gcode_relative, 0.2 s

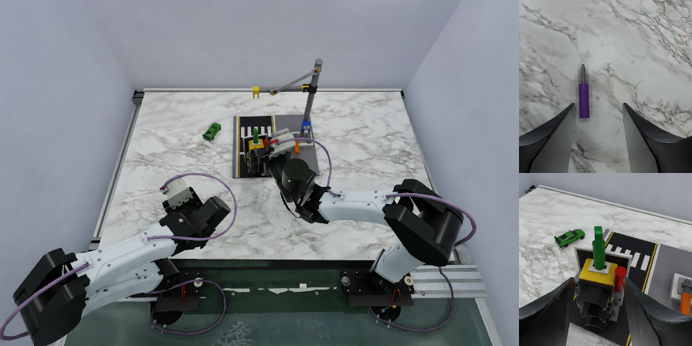R 348 20 188, 92 39 -2, 39 -92 2, 45. L 218 262 73, 78 46 -43, 54 -84 8, 44. Camera -108 40 840, 49 -1 -87, -1 -100 0

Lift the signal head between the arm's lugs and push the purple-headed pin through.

T1 G91 G1 X0.0 Y0.0 Z0.0 A0.0 B0.0 C0.0 S44.9
T2 G91 G1 X-1.3 Y1.1 Z-4.5 A0.4 B0.8 C-0.3 S44.5
